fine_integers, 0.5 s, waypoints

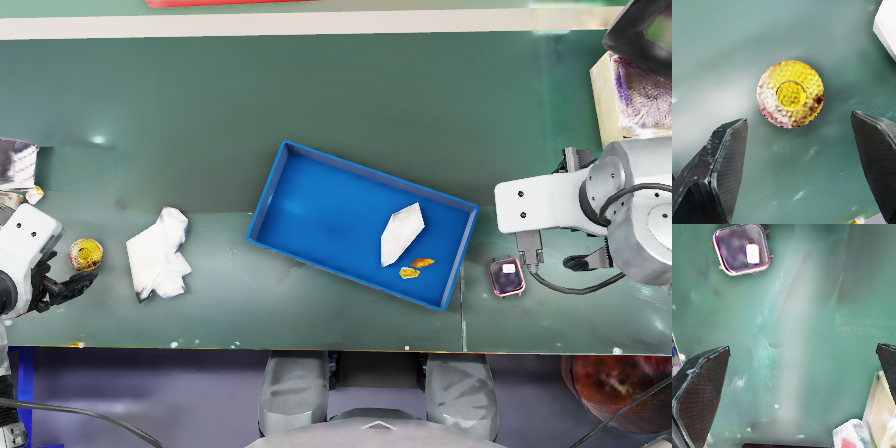R 240 -201 101, -4 0 -100, 100 6 -4, 81. L 193 373 32, 31 -19 -93, -47 -88 2, 55. Camera 148 7 700, 14 6 -99, 1 -100 -6
23956,-20073,10114,-21344,-22590,452,8101,19270,37258,3192,28960,-7214,5321,5476

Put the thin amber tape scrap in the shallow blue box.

23965,-20056,10118,-21336,-22601,450,8220,13929,37239,2857,27630,-15508,2498,5600
